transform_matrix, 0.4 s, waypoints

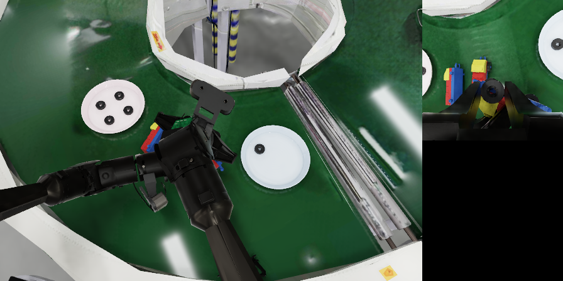R 433 -9 180, 53 10 -84, -18 -96 -23, 27. L 405 -17 130, 52 -84 -15, -8 -22 97, 31. Camera 168 -115 748, 41 13 -90, 27 -96 -1
right matrix: 0.830 -0.184 0.527 0.433 -0.277 -0.955 0.102 -0.009 0.485 -0.231 -0.844 0.180; gripper: 0.027
left matrix: 0.851 -0.079 0.519 0.405 0.492 -0.224 -0.841 -0.017 0.182 0.971 -0.152 0.130; gripper: 0.031

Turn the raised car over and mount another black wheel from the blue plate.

right matrix: 0.831 -0.186 0.525 0.436 -0.282 -0.953 0.109 -0.007 0.480 -0.238 -0.844 0.178; gripper: 0.000
left gripper: 0.000
